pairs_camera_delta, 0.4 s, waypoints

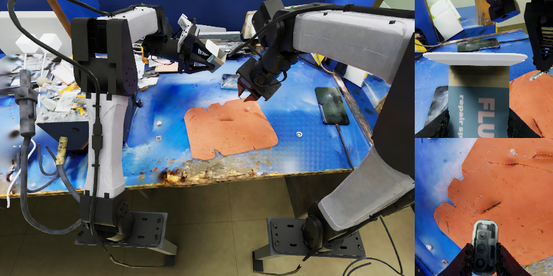R 102 -118 585, -27 31 91, 72 69 -2, 21. L 13 -224 620, 97 25 7, -20 88 -44, 37. Camera 562, -3 -53 -85

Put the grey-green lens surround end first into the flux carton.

R: position x=-13 y=-62 z=-28 rotation rx=-6.5 ry=-12.1 rz=+13.3 grip=-7 | L: position x=+0 y=+0 z=+0 rotation rx=+0.1 ry=+0.0 rz=+0.0 grip=-3
